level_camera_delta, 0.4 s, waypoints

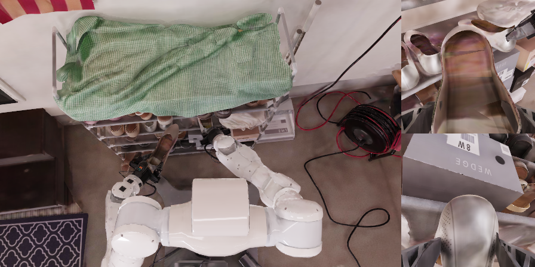R 46 1461 516, -28 74 61, -91 0 -41, 47. L -187 1393 346, 45 53 72, 85 0 -53, 64. Camera 1362, 1 95 32, 100 -1 0

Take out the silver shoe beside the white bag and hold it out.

R500500500500499499528 L500500500500500500460
